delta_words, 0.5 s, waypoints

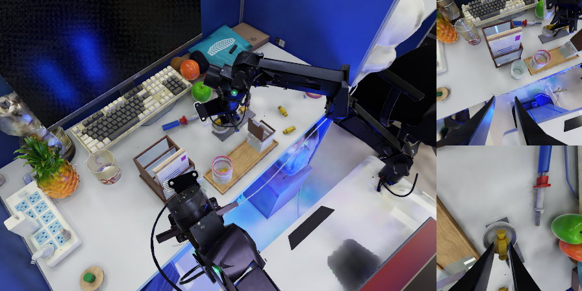R 9 689 569, -24 96 11, -40 -20 89, 20. L -58 579 218, -26 77 58, 91 0 41, 31. Camera 766, 0 83 56, 100 0 0

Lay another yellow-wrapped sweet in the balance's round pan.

R down 8 tipaway 0 open 13 L up 1 tipaway 0 open 1
